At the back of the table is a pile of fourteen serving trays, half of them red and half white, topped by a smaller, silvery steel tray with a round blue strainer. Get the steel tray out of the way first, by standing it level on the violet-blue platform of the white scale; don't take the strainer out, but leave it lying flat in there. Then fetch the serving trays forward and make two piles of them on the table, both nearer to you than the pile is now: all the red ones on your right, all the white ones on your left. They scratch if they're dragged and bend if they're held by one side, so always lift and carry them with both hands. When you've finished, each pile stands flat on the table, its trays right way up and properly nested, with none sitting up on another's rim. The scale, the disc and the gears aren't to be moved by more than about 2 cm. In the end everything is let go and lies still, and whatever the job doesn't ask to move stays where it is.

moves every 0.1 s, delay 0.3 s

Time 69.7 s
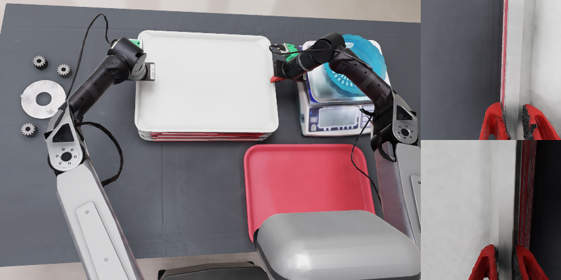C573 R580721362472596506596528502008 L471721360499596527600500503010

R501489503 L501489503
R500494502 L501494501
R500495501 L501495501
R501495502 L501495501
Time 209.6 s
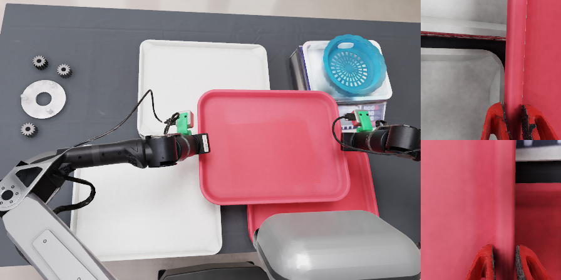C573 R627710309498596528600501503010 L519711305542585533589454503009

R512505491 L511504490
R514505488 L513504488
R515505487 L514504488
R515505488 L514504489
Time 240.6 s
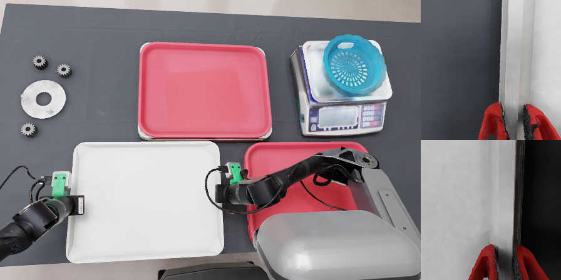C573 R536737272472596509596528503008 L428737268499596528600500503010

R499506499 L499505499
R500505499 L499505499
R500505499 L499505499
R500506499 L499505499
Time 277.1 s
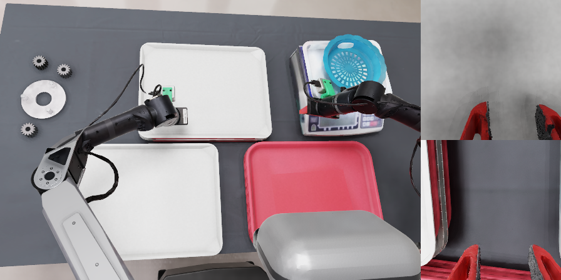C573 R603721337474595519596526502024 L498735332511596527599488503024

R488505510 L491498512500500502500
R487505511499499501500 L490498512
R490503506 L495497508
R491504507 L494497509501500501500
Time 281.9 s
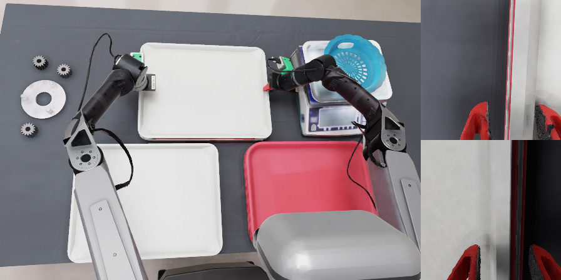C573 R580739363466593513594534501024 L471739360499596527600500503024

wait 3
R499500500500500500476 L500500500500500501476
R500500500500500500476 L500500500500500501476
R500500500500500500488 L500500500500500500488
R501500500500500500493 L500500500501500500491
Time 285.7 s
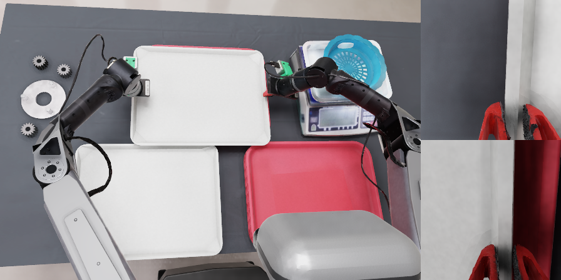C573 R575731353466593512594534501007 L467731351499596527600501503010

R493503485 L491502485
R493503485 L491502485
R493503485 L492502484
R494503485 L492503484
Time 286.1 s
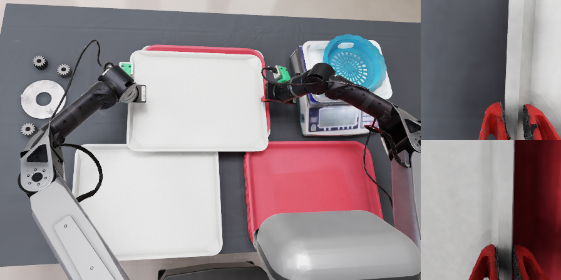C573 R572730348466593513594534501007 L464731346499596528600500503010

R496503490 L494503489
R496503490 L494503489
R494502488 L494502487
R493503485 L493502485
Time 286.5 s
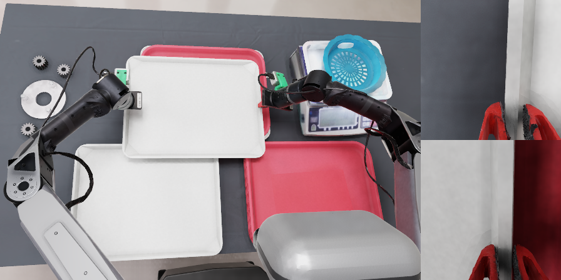C573 R570730343466593512594535501007 L462731341499596528600500503010

R493503485 L492502484
R493503486 L492503484
R493503486500499500493 L493503484
R493503485 L493503484
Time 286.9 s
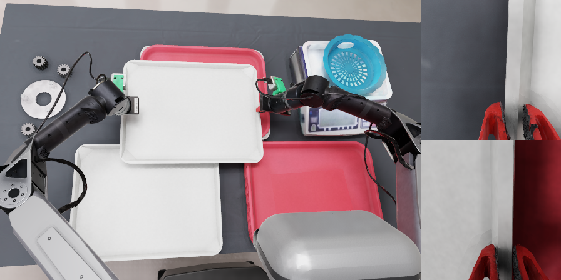C573 R568730339466593513594535501007 L460731337499596528600501503010

R493503485 L493502484
R495503489 L494502489
R495503489 L495502489500499500491
R494503488 L494502487
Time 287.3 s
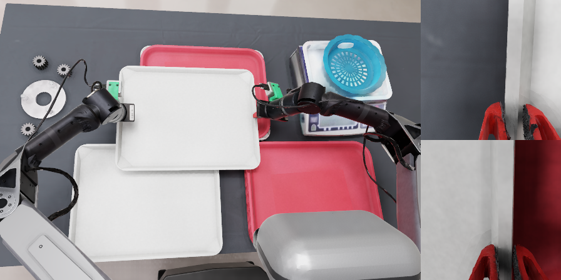C573 R565730334466593513594534502007 L457731331499596528600500503010

R493503485 L493503484
R492503484 L492503483
R492503485 L492502484
R492503485 L492502484
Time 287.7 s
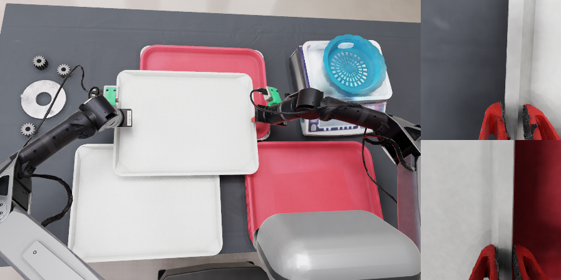C573 R564730330466593513594535502007 L455731327499596528600501503010

R493503485 L493502484
R493503485 L493503484
R495502490 L495503489
R495503490 L495503489
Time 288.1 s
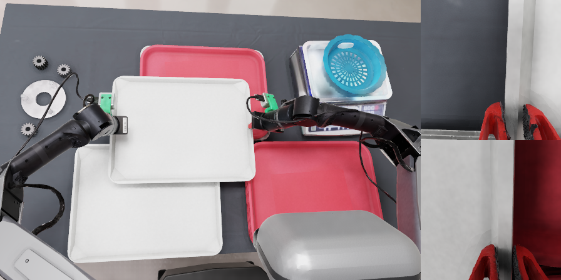C573 R561730324465593513594535502007 L453731321498596528600501503010

R494502488 L493502487
R492503485 L492502484
R492503485 L492503484
R492503485 L491503484
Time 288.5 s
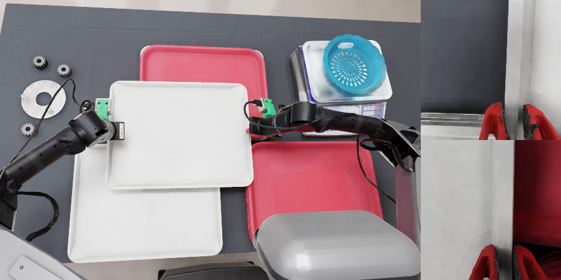C573 R559730321465593513594535502007 L451731318498596528600501503010

R492503485 L491503483
R492503485500499500493 L491503483
R492503485 L491503484
R495503490 L494502489
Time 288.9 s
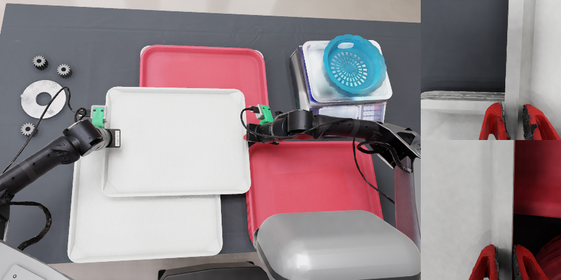C573 R557730316466593513594535502007 L449731312498596528600501503010

R494503489 L494502488
R493503487 L493502487
R492503484 L492503484
R492504484 L491502484
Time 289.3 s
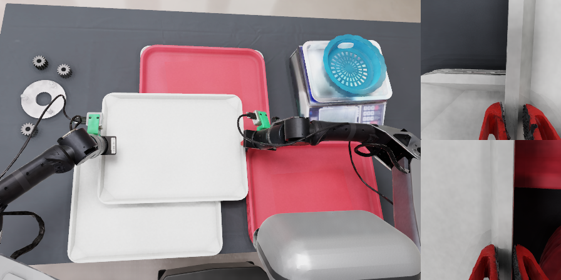C573 R555731311465593513594535502007 L447731308498596528600501503010

R492503485 L491502483
R492503485 L491502483
R492503484 L491502483
R492503484 L491502484
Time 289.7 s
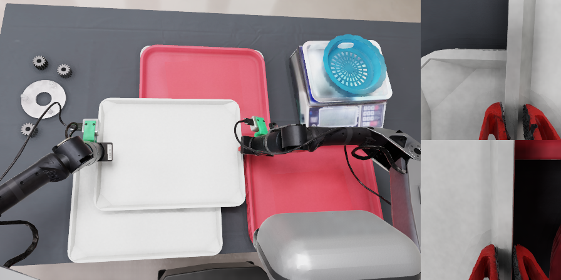C573 R552731305465593513594535502007 L444731302498596528600501504010

R494503489 L494503489
R494503489 L493502489
R493503487 L493502487
R492503484 L492502483
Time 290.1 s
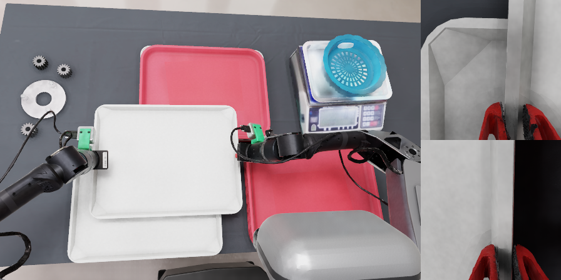C573 R550731301465593513594535502007 L442732297498596528600501504010

R492504484 L491502483
R492503484 L491502483
R492503484 L491502484
R492503484 L491502483
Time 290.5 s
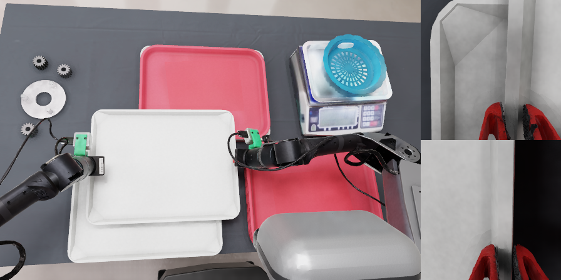C573 R548731296465593513594535502007 L439732292498596528600501504010

R492503484 L491502483
R494503489 L493502488
R494503489 L493502489
R494503487 L493502487
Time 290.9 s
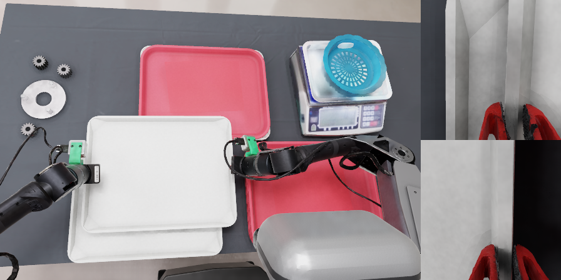C573 R545731291465593513594535502007 L437732288498596528600500504010

R493503483 L491502483
R492503483 L491502483
R492503483 L490501483
R492503484 L491501483
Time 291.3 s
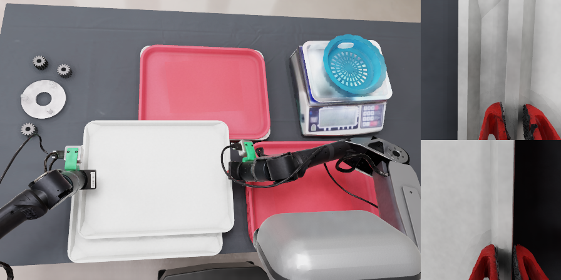C573 R543731287465593513594535503007 L435732284498596528600501504010

R492503483 L491502483
R492503484 L490502483
R494503487 L492501487
R494503488 L493501488
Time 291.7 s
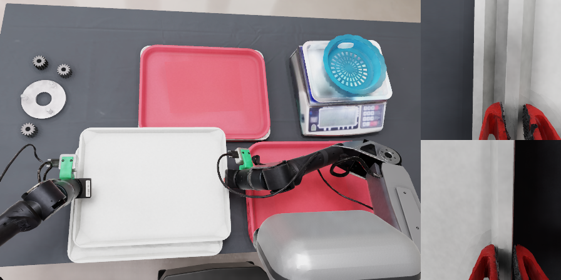C573 R541732282465593513594535503007 L433732278498596528600501504010

R494503488 L494502488
R494503487 L493502487
R495503487 L494502487
R495503488 L494502489
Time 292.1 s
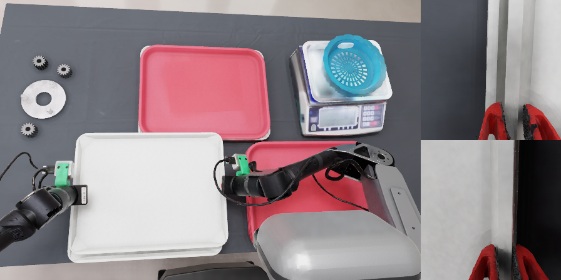C573 R539732278465593513594535503007 L430733274498596528600500504010

R496503490 L495501490
R497505492 L496503492
R498506494 L497505493
R498507494 L497506495
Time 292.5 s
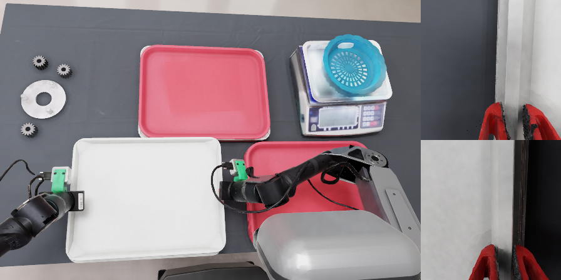C573 R537732274465593513594535503007 L429733270499596528600500504010

R499506496 L498505496
R499506497 L499505497
R499506498 L500505498
R499507498 L500506498
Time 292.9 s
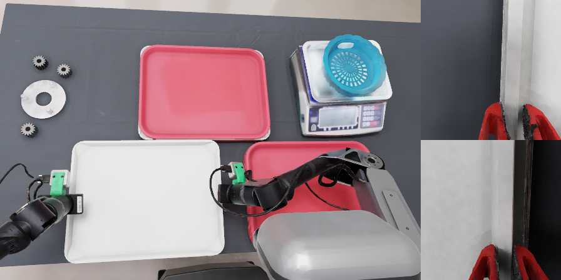C573 R536734272465593513594535502007 L428734268498596528600501504010

R500507498 L500506499
R500507499 L500505499
R500506499 L500505499
R500505499 L500505499
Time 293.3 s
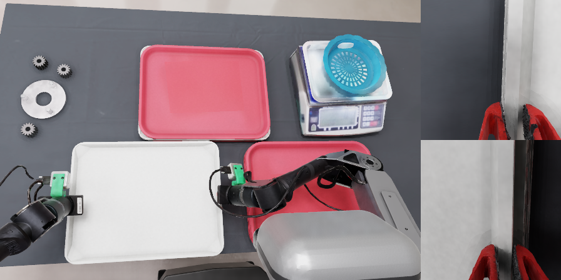C573 R536735272465593513594535503007 L428735268498596528600501504010

R500505499 L500505499
R500505499 L500504499
R500506499 L500504499
R500506499 L500504499
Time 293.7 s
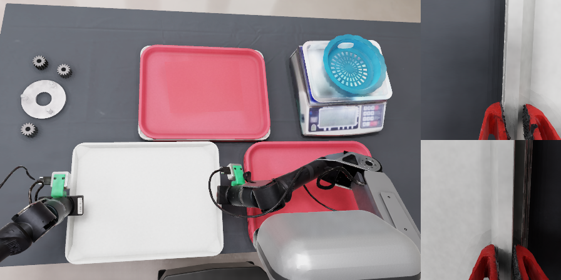C573 R536736272465593513594535503007 L428737268498596528600501504010

R500505498 L500505499
R499505498 L501504499
R499505498 L501504499
R500505499 L500504499
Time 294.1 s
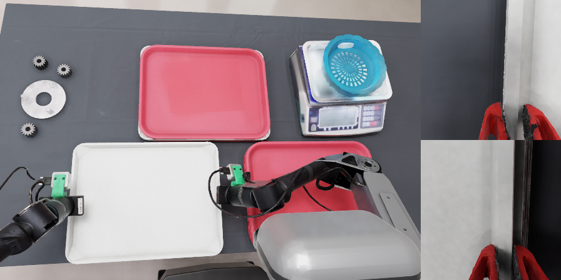C573 R536737272465593513594535503007 L428738268498596528600501504010

R500505499 L500505499
R500505499 L500504499
R499504498500499500518 L500503499499499500516
R499503498500499500518 L500502499499499500516
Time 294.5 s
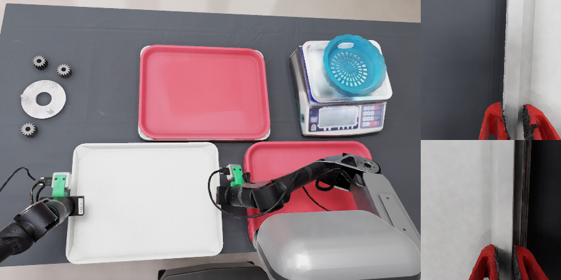C573 R536738272466593513594534503007 L428739268498596528600501504010

R499502499500500501514 L501502499500500499512
R500502499 L501501499
R500502498 L500501498
R500502498
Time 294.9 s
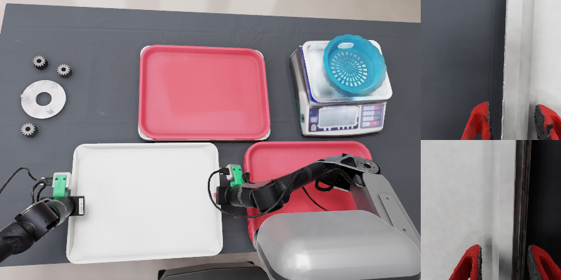C573 R536738272466593513594534504023 L428739268498596527600501504024

R500502499
hold
hold
hold
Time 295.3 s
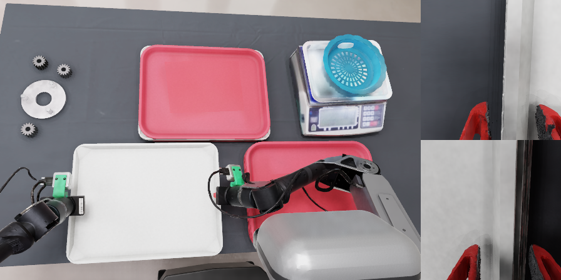C573 R536739272465593513594535504024 L428739268498596528600501504024

hold
R500494500 L500495500
R501488501 L501490501
R501485503 L501486502
R503487509 L503488505
R505491513501500499500 L504491508
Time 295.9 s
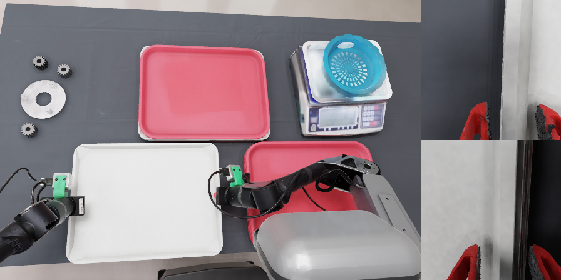C573 R536738271465593512594535504024 L428738268499596527600500504024

R507495515 L507495511500501499500
R508497516501501498500 L509497513
R509499517 L510499514500501498500
R508499517502501498500 L508499513
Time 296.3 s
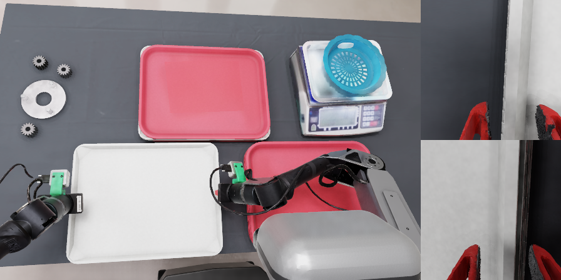C573 R537734274465593513594535504024 L428735269498596527600500505024

R508499518 L508499513500500498500
R508499517 L508499513
R509499517501501499500 L508499514
R509499517502501498500 L509499513500501499500
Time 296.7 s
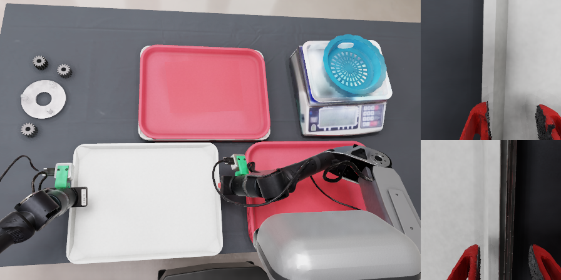C573 R539734279466593514594533504024 L431735274501596527600498504024

R506499512 L507499510
R506498512 L507499510499501498500
R506498514501501499500 L507499511
R509499517502502498500 L508498514500500498500
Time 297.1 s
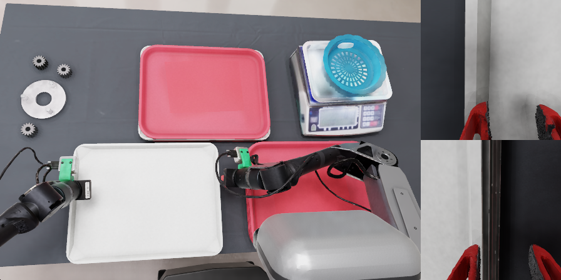C573 R542734286468593516595532504024 L434735279503596527600496504024

R508499516 L509499514
R508499516501500498500 L509499514500501498500
R508498517501501498500 L509499513
R507498517502501498500 L509499513500501498500
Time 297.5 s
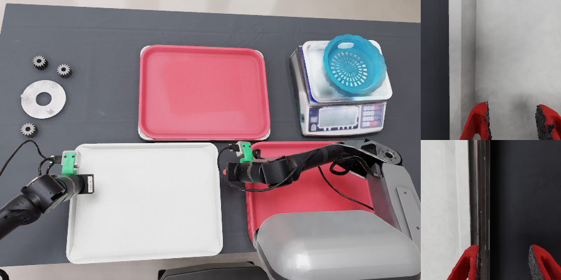C573 R544734290469593518595531504024 L435735283505596527600494504024

R507498516 L509499513
R506499512 L507499510500501498500
R507499513501501499500 L507499510
R507499514502501498500 L507499512500500498500
